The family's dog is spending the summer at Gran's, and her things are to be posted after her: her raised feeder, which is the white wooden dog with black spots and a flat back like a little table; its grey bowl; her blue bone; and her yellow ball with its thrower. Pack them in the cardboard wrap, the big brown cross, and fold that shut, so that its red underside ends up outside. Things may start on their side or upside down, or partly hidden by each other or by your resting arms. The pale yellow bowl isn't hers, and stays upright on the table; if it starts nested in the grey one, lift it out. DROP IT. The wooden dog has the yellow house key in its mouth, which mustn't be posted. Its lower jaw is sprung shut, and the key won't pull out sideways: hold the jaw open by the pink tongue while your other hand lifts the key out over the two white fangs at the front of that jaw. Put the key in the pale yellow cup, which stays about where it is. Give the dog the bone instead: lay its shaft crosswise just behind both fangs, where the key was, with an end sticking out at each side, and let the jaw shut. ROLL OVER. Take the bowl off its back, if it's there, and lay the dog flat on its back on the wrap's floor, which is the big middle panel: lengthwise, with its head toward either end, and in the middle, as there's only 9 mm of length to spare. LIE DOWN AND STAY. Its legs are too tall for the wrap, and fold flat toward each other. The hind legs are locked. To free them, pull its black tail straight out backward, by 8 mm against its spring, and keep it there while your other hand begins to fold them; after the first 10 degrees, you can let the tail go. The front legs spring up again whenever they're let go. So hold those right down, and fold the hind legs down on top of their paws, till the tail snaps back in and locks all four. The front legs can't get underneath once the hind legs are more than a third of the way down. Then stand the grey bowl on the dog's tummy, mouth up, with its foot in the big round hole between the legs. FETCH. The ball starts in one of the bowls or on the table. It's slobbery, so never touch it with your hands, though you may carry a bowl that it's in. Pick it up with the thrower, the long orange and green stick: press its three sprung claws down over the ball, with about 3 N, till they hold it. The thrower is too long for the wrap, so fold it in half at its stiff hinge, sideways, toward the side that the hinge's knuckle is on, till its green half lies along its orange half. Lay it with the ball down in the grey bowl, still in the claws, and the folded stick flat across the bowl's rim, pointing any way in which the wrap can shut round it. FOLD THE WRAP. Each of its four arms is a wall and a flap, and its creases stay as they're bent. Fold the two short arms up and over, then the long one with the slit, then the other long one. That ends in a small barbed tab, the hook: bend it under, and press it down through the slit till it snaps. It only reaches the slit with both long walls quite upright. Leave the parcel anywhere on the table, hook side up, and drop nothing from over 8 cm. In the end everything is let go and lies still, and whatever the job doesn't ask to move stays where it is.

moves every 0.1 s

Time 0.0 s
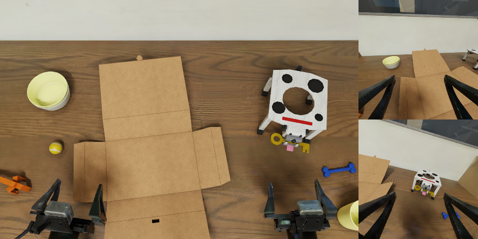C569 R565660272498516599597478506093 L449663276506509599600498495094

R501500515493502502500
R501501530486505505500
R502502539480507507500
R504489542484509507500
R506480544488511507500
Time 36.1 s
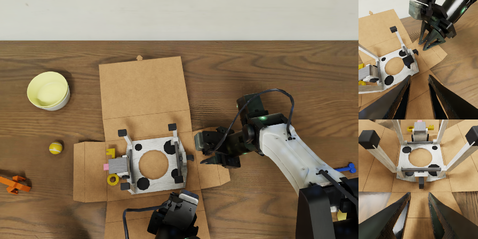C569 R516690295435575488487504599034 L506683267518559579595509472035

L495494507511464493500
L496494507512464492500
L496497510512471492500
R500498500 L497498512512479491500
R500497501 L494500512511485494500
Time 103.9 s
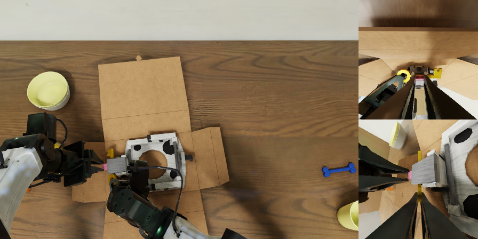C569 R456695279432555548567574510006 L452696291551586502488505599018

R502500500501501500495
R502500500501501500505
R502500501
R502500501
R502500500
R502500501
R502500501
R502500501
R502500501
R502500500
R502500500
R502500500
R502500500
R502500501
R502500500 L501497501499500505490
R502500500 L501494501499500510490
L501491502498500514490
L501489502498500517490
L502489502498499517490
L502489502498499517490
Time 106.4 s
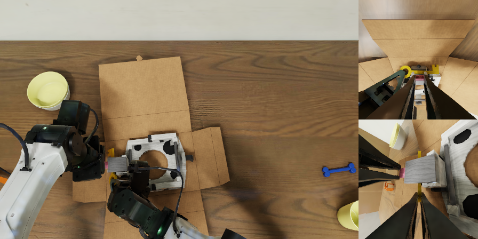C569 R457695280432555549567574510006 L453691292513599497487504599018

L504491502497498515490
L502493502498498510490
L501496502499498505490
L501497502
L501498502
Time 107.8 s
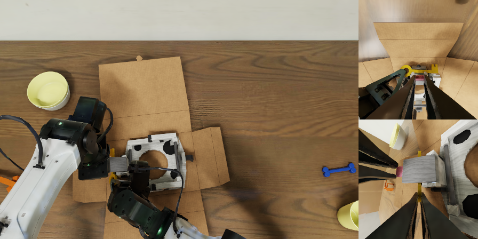C569 R457695280432555549567574510006 L453690292501600495486505599018

R496499500500494502490 L500498502
R494497500499490504494 L501498502
R491496499499487505494 L501498502
R488496497498484508494 L501498502
R485496495498482510494 L501498501
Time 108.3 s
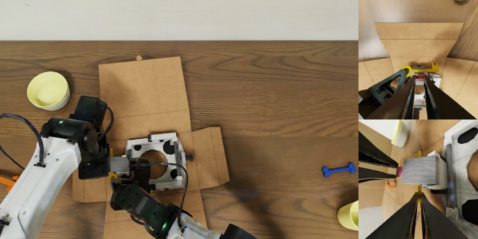C569 R457695280427553543564576514006 L453690292500600495486505599018

R483496494498482511494 L502499501
R484496494499486508494 L502499501
R486495493499489506494 L502499501
R487493494500492505494 L502499501
R488492496501494505494 L502499501
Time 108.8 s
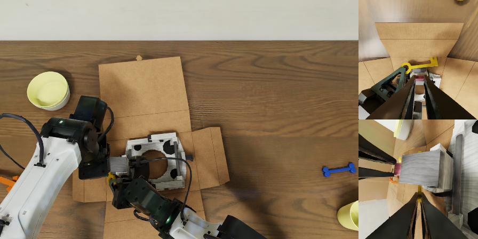C569 R455696279420550534558580518006 L453690292500600495486505599018

R489491498502495505494 L502499501
R489491498502495504494 L501499501
R489491499502495504494 L501499501
R489491499502495504494 L502499501
R489491498501495504494 L502499501
R489491499501495504494 L502499501
R489491499501495505494 L502499501
R489491499502495505494 L502499501
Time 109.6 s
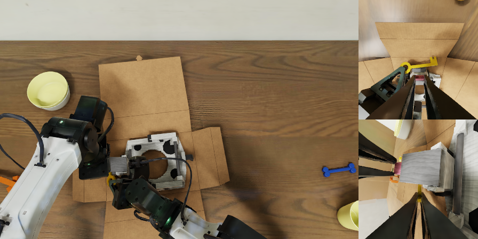C569 R455696279420550533557580518006 L453690292500600495485505599018

R489491499502495504494 L502499501
R490491499502496504494 L501499501
R489491499502496504494 L501499501
R489491498501496504494 L501499501
R488491497501496504494 L502499501
R488490496502496504494 L502499501
R489486489497496506494 L501499501
R490482482493497508494
R491477476489497510494 L501499501
R490470473487498512494 L501499501
R491465468487495509494 L500499501
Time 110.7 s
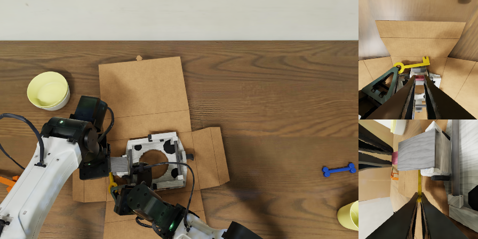C569 R457696273420552529556582509006 L454690291501600494484506599018

R491462463489491506494 L500499501
R494454462492493504494 L500499501
R497448464494496504494 L500498502
R501440474497505504494 L500499501
R504436485500514504494 L500498502
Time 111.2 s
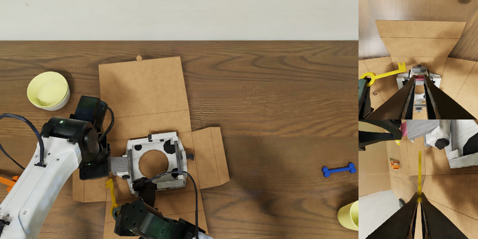C569 R462686259424562520563578499006 L454690291501600494484506599018

R514444496506517501494 L500498501
R521451505512516498494 L500499502
R527460511517512495494 L500499502
R531468511519507492494 L500498501
R532473510519503488494 L500498501
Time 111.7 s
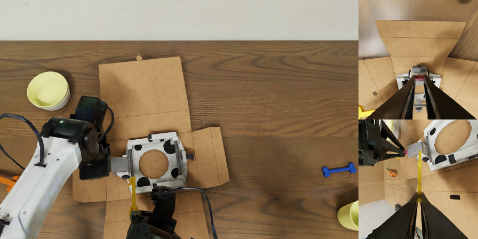C569 R477677258439569539574567497006 L454690291501600494484506599018

R532474509520501486494 L500499502
R530473508519499486494 L500499502
R531473508518498484494 L500498501
R531473508517497483494 L500499501
R530473507516496483494 L500498502
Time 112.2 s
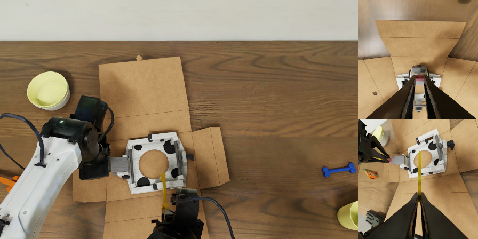C569 R495675259462577551591540506006 L454690291501600494484506599018

R529471507514496484494 L500499501
R528471507513496483494 L500499502
R527470508512496484494 L500498501
R525467510511496484494 L500499501
R524464511509495485494 L500499502
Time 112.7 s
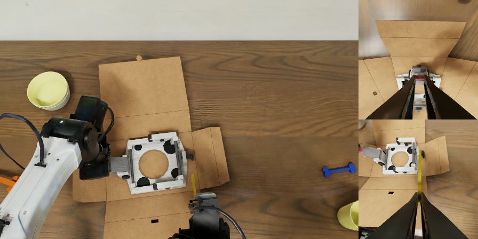C569 R513673257488583555599505514006 L454690291501600494484506599018

R523463511508495486494 L500498501
R523464511507495486494 L500498501
R524466510505495485494 L500499502
R524467511503495485494 L500499501
R524468511502494485494 L500498502
